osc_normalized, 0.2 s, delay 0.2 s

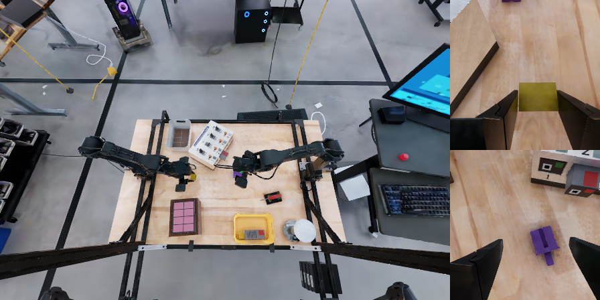R -14 -50 145, 13 41 -90, 96 -29 1, 67. L -28 194 77, 0 -60 -80, -100 1 0, 35. Camera -296 20 1054, 40 0 -91, 1 -100 0

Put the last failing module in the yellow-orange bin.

[0.215, 0.103, -0.064, -0.046, 0.021, -0.111, -0.70, 0.000, 0.000, 0.000, 0.000, 0.000, 0.000, 0.48]
